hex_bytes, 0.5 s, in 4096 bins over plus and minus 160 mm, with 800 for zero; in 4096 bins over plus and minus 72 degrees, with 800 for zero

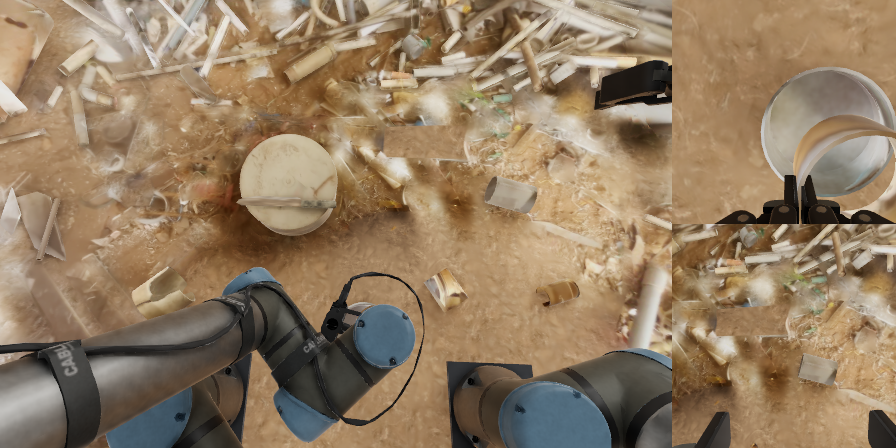R 346 355 281, 2 89 45, 100 0 -3, 88. L 51 769 15, -1 100 -1, 38 2 92, 5. Camera 906, -2 94 34, 100 2 0

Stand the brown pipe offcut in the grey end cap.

8008008008008008000038E67609017CD828800FF2
